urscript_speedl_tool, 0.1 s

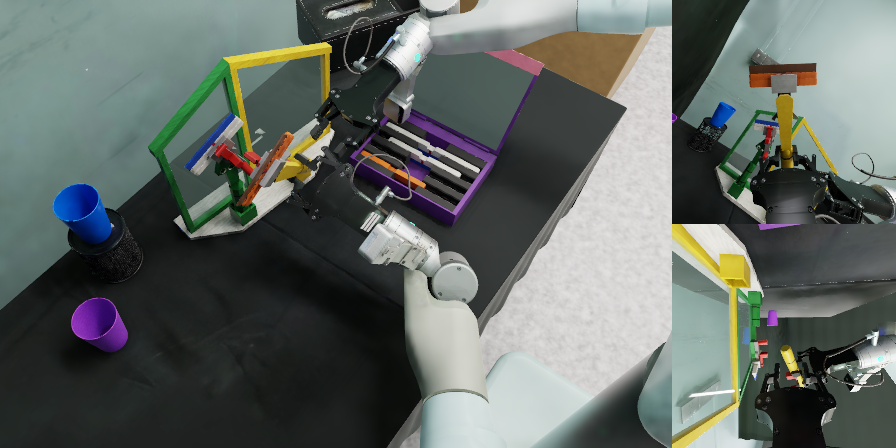R -7 654 543, -64 33 -69, 74 1 -68, 40. L -52 628 468, -81 -30 50, 57 -59 57, 22. Camera 840, 0 86 52, 100 0 0

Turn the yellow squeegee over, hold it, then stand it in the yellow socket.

speedl(in_tool([0.000, -0.007, 0.014, -0.09, 0.22, -0.65]), a=5) # right
rq_move(110) # right
speedl(in_tool([0.000, 0.000, 0.000, -0.02, 0.00, 0.01]), a=5) # left
rq_move(255) # left
